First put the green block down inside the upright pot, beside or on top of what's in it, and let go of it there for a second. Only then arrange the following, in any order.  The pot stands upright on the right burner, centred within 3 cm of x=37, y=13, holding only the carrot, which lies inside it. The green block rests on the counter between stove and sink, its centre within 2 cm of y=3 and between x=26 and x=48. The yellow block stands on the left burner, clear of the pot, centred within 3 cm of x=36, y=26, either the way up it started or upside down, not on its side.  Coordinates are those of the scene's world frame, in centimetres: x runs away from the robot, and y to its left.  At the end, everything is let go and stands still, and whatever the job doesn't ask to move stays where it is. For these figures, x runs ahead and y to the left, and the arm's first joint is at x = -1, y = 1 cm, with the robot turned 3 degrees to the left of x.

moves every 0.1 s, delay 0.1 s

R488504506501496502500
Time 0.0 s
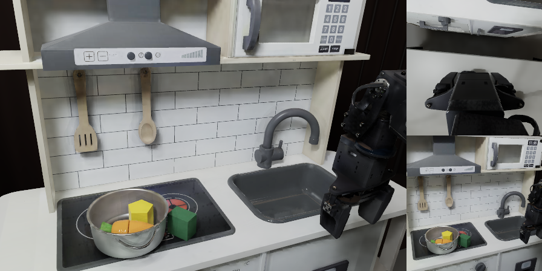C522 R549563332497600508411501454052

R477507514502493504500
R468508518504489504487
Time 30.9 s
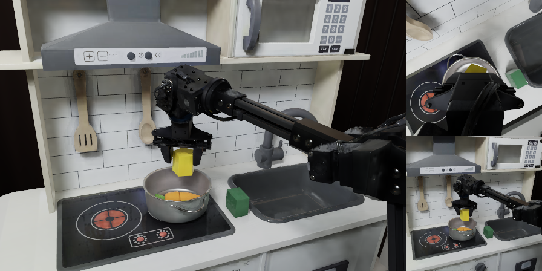C522 R497569383504593538400500510037

R498498497
R498499497
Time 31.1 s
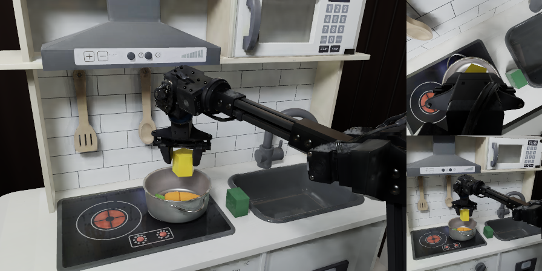C522 R497569383504593537400500510037

R498499497
R499499498
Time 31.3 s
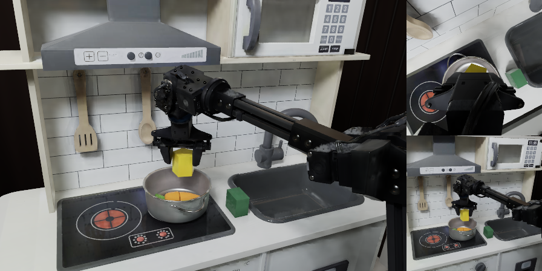C522 R497569383504593537400500509037

hold
hold
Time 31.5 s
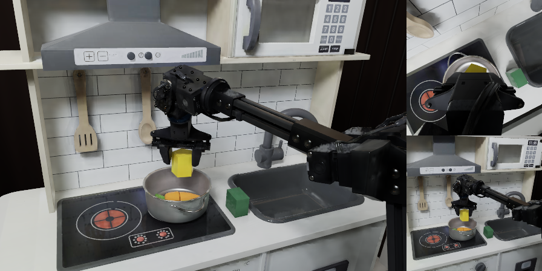C522 R497569383504593537400500509037

hold
R490496494500501500490
R480494490501501499490
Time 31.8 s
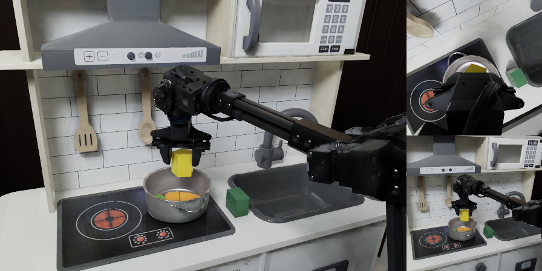C522 R496569382504593536400501509037

R470495485
R466498482
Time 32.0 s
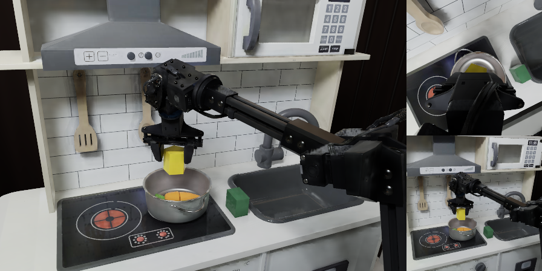C522 R493567380503593536400500508037

R465498482501498499490
R466502482
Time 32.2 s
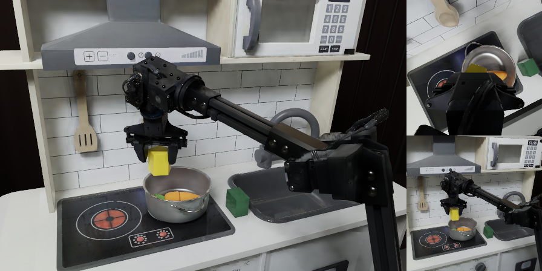C522 R485566376503593537400500508037

R466507482
R466508482500499499490
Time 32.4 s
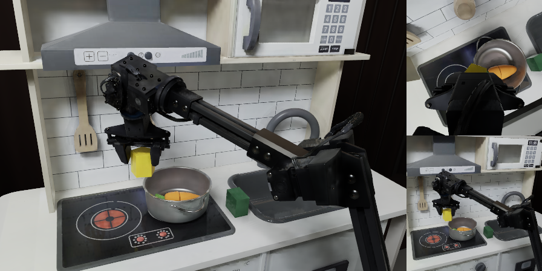C522 R479565373502593537400500507037

R468516484500498500490
R472524487
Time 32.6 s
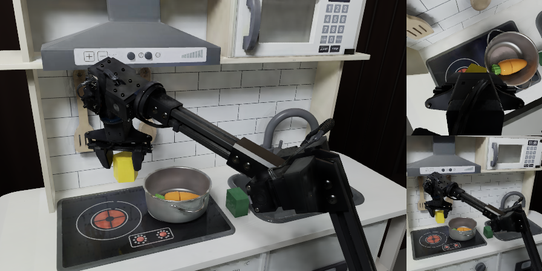C522 R473567369502593536400500506037

R479522491501499500490
R486519496
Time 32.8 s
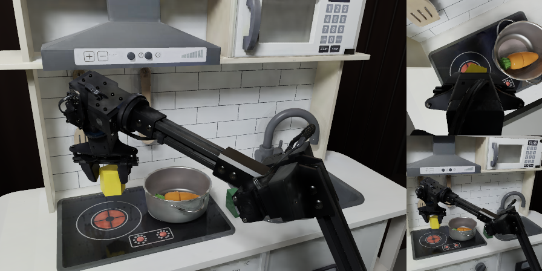C522 R468571366503594535400501505037

R493518498
R497517499
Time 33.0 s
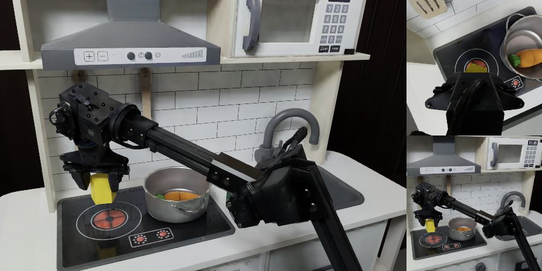C522 R466573366501593536400499504037

R498509500
R499507501
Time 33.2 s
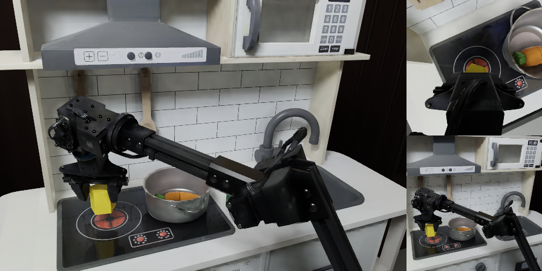C522 R465578365502594535400501504037

R499508502
R499508502
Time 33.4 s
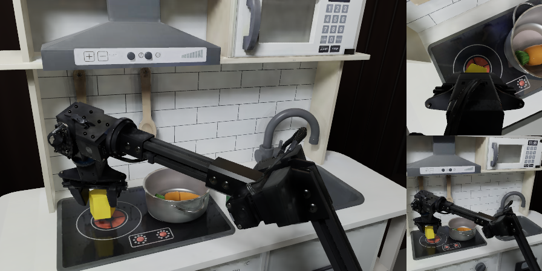C522 R465580365503594535400501504037

R500506502503500501490
R500505503503500502490
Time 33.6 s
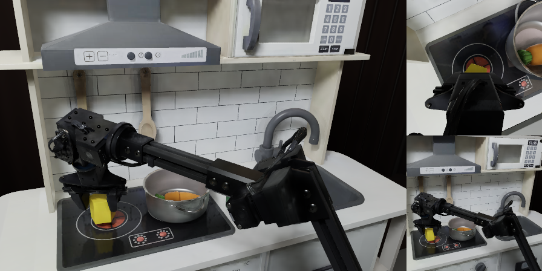C522 R465583365503594535400502504037

R499504502
R499501502
